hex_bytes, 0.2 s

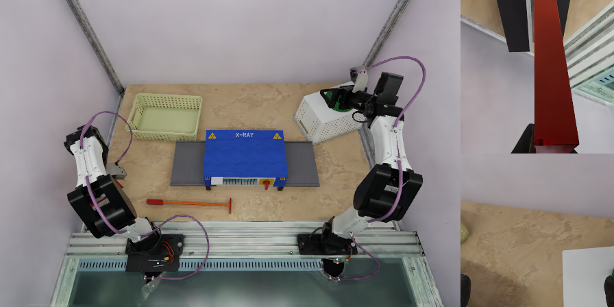R 350 657 624, -49 39 78, 87 28 41, 88. L -475 798 319, -41 85 -33, 61 -1 -79, 5. Camera 949, -1 87 50, 100 1 0

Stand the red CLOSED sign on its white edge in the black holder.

8008008008008008000008168008488018027F6FFF
